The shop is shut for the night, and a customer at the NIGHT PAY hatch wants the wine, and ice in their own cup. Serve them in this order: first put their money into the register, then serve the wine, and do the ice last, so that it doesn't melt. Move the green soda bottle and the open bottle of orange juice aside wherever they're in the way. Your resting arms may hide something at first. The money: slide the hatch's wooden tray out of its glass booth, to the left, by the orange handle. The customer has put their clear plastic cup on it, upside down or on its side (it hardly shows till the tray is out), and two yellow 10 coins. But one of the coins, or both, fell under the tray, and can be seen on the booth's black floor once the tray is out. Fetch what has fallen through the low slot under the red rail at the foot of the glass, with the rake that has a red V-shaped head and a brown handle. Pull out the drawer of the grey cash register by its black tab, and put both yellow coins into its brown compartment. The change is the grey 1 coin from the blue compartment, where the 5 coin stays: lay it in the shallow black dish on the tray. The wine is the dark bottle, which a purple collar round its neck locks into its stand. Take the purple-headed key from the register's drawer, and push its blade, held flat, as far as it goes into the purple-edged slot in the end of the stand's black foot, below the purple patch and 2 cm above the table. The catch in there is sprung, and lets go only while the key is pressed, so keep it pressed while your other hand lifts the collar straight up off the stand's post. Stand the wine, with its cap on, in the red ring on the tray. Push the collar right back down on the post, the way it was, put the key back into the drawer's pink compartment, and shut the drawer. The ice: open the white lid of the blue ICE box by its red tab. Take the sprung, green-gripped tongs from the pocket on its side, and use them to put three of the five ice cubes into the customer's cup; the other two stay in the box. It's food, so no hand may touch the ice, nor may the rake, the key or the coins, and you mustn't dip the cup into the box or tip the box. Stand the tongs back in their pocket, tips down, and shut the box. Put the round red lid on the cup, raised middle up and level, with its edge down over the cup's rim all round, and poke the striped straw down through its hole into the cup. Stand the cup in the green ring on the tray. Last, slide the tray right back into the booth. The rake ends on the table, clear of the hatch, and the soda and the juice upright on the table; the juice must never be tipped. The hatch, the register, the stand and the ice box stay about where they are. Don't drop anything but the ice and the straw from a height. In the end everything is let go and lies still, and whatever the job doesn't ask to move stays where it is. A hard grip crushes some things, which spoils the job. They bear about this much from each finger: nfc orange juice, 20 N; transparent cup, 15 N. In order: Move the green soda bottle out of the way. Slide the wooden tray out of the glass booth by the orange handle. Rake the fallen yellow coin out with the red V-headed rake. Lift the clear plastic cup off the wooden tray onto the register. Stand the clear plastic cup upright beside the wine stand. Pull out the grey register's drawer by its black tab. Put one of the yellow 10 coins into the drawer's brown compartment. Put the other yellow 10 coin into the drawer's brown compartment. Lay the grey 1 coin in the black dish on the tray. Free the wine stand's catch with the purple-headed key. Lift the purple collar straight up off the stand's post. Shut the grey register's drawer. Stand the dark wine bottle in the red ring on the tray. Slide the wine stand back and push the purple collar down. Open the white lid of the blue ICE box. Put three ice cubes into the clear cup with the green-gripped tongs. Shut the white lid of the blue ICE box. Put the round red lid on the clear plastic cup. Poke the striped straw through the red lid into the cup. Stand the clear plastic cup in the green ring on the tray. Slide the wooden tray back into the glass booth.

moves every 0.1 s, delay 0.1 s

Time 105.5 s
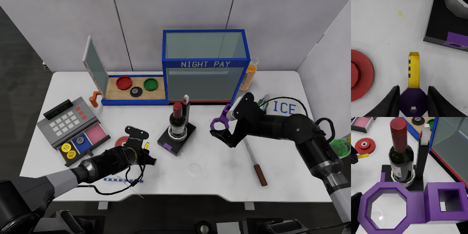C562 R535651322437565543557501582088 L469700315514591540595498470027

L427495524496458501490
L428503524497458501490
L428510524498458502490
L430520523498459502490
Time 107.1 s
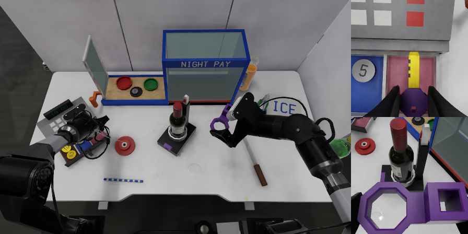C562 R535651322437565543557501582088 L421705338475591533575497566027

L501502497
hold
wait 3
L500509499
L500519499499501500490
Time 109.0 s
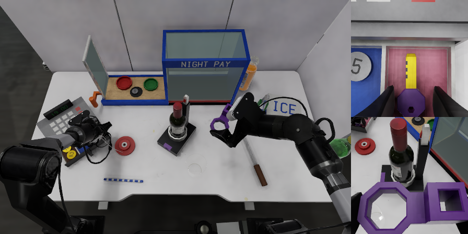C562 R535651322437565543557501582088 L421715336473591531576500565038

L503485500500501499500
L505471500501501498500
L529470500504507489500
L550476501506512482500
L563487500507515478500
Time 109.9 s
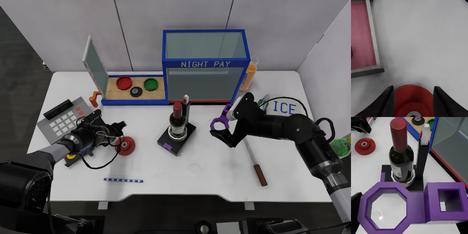C562 R535651322437565543557501582088 L446706335510590543582469547038

L527467517527501492500
L506474507519497499500
L491482498513495505500
L476489489508492510500
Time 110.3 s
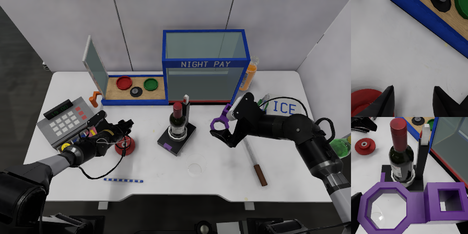C562 R535651322437565543557501582088 L454698339519575564579450535038

L467493484506490514500
L465495483503489516500
L467495484500489516500
L457497477499486521500
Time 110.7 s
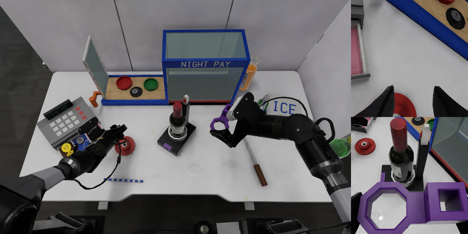C562 R535651322437565543557501582088 L444696334501572569582459541038

L446499469499482525500
L438508461499480530500
L436514458498480531500
L457531469497487522500
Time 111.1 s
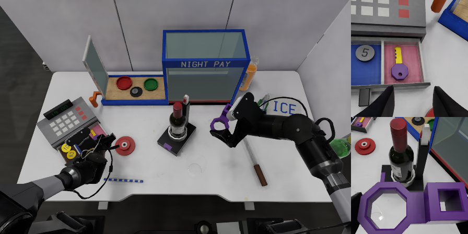C562 R535651322437565543557501582088 L427698324467569565580484557038

L478544480497493513500
L491542498499499505500
L493533510
L487518521
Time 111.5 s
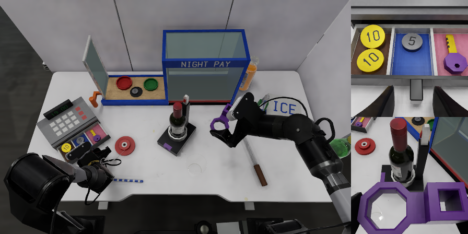C562 R535651322437565543557501582088 L418712317451565558576500565038

L480506527
L478499533
L477498535
L477498534
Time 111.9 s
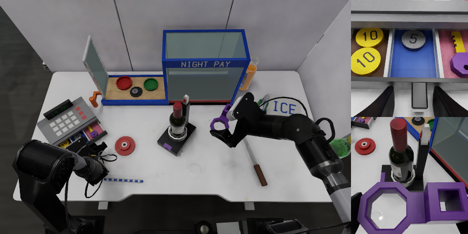C562 R535651322437565543557501582088 L411715325451565558576499565038

L478498533
L483498527
L487498522
L493498515
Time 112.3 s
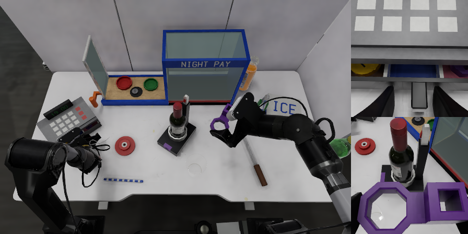C562 R535651322437565543557501582088 L404715333451565558576499565038

L497498510
L499498507
L500498507
L500498506
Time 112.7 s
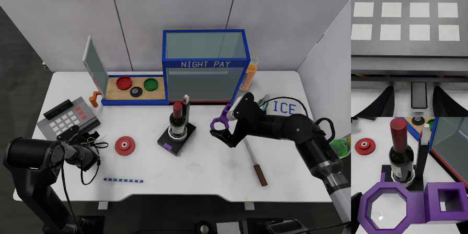C562 R535651322437565543557501582088 L403715335451565558576499565038

L500498506
L506488497
L513478489
L517472482
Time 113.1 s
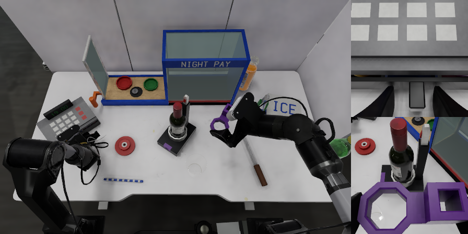C562 R535651322437565543557501582088 L404714335452565559577499564038

L518474474
L511486478
L505496485498498499500
L502501490
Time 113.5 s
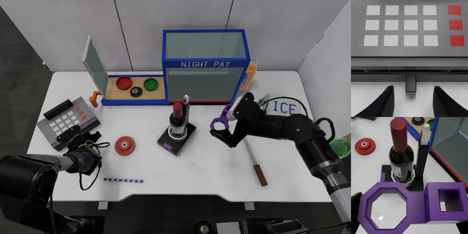C562 R535651322437565543557501582088 L408705331451563560577499564038

L502502492
L502502493
L502502493
L501502495
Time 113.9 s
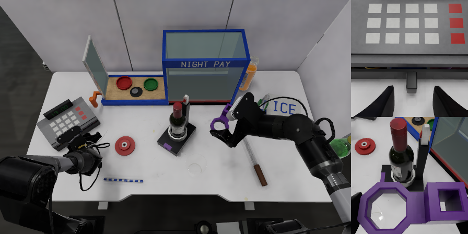C562 R535651322437565543557501582088 L409705330451563560577499564038

L501501497
hold
hold
hold
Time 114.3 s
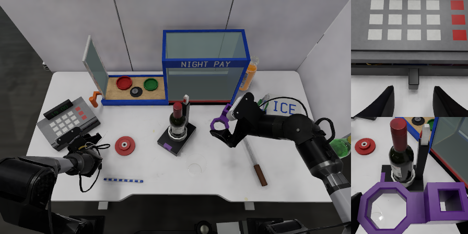C562 R535651322437565543557501582088 L409705329451564559576499564038

hold
L515493501503506500500
L530486501505512500500
L550476502509520501500
L561469503513524502500
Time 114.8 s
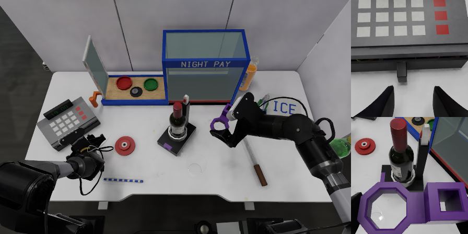C562 R535651322437565543557501582088 L416703328457563565582497557038

L568465503515527502505
L571463504515528502505
L573462504515528502505
L573461504516529502500
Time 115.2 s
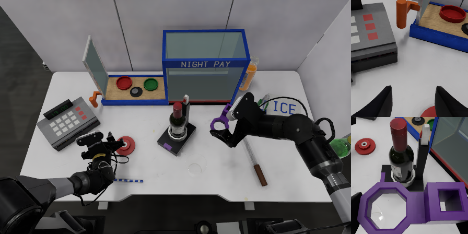C562 R535651322437565543557501582088 L439693328481552583596491528043

L575460505516529502500
L577458505517530501500
L578457505517530501500
L579457504517530501500
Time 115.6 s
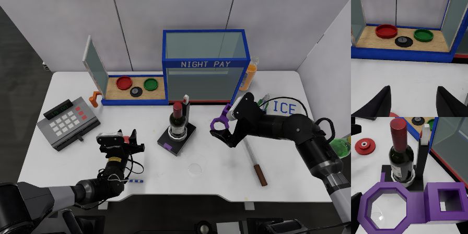C562 R535651322437565543557501582088 L463682328510539592599490493045

L577458504517529501500
L575461502516529501500
L563471501512524502500
L553478500509520502500
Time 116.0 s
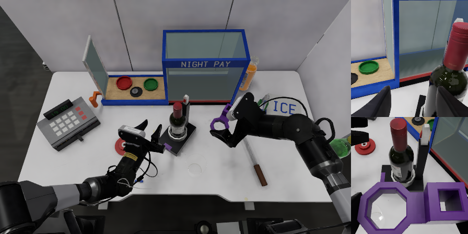C562 R535651322437565543557501582088 L487669329539523589592495461045

L533487500505512501500
L517494501503506500500
L508498502
L505499502
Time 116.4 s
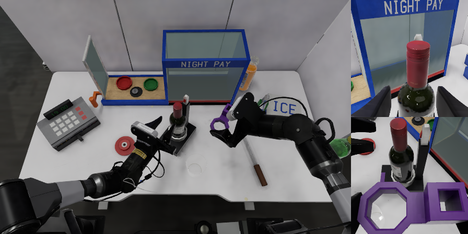C562 R535651322437565543557501582088 L497665328551519584586499449045

L504498503
L504497503
L503498502
L501498502
